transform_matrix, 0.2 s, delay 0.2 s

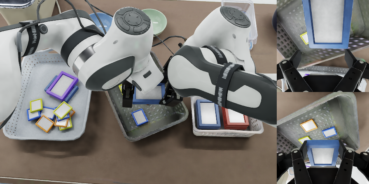R 414 -36 129, -3 35 -94, -100 -7 1, 66. L 416 66 133, 12 8 -99, -99 -2 -12, 87. Camera 11 -2 858, 48 4 -88, 8 -100 -1
right matrix: 0.060 -0.998 -0.031 0.414 -0.933 -0.067 0.353 -0.036 -0.354 0.007 -0.935 0.129; gripper: 0.066
left matrix: 0.025 -0.992 0.122 0.416 -0.997 -0.015 0.076 0.066 -0.074 -0.123 -0.990 0.133; gripper: 0.087

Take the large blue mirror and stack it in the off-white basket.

right matrix: 0.363 -0.923 -0.127 0.421 -0.858 -0.385 0.340 -0.079 -0.363 -0.014 -0.932 0.128; gripper: 0.051
left matrix: 0.251 -0.963 0.097 0.416 -0.968 -0.249 0.038 0.139 -0.013 -0.103 -0.995 0.138; gripper: 0.088
